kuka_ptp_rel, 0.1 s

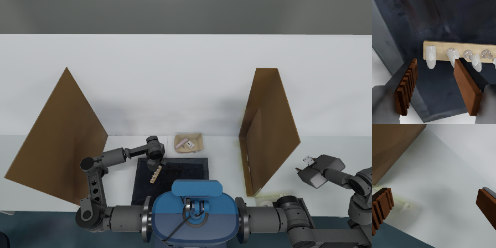R joints 75 0 -113 106 126 -11, 218 -486 377, 58 -1 -81, 50 -79 37, 68. L joints -3 68 -95 -93 91 37, 347 201 61, -1 0 -100, -94 34 1, 31. Camera -152 32 1233, 56 0 -83, 1 -100 0

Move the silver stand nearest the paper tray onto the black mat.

L: PTP_REL {A1 0.02, A2 0.17, A3 0.35, A4 -0.31, A5 0.17, A6 0.46}
L: GRIP(27.0)
